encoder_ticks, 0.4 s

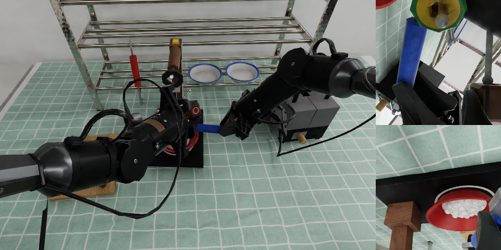R joints 19 111 -81 35 51 106, 387 -70 107, 15 52 -84, -96 27 0, 20. L joints -42 92 -48 -25 -24 -96, 369 11 183, 79 -51 -35, 49 19 85, 27. Camera 0 29 528, 69 -2 -72, -3 -100 -1
2263,3313,1122,2441,2627,3253,20,1565,3096,1500,1760,1774,955,27

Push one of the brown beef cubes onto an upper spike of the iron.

2263,3313,1122,2441,2627,3253,0,1568,3100,1504,1760,1773,955,21
